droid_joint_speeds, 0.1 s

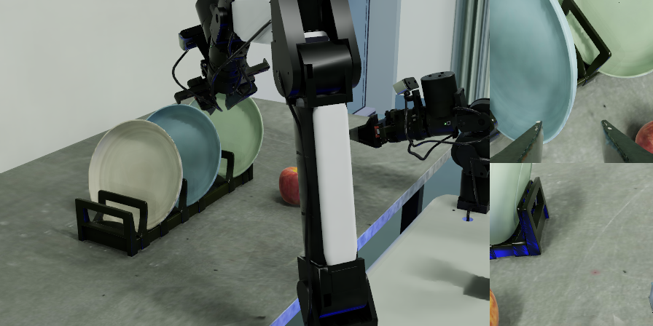R joints 7 1 0 -12 0 10, 237 -275 116, 96 11 -26, 7 -98 -18, 88. L joints -37 101 93 -40 5 -11, 378 -1 214, 46 -48 -75, -52 -83 21, 31. Camera -297 998 573, 49 -79 -36, -85 -53 0

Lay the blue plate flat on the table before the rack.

[0.00, 0.00, 0.00, 0.00, 0.00, 0.00, 0.00, -0.04, 0.40, 0.18, 0.26, -0.02, -0.06, 0.64]
